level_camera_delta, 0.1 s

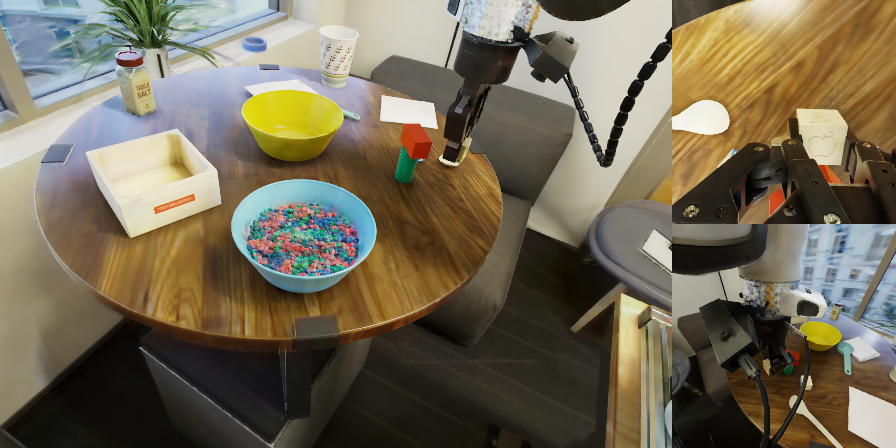R 216 310 538, 0 100 -3, -52 -3 -85, 30. Camera 396, 7 67 74, 99 -10 0

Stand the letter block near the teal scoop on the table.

R475532433503499500470
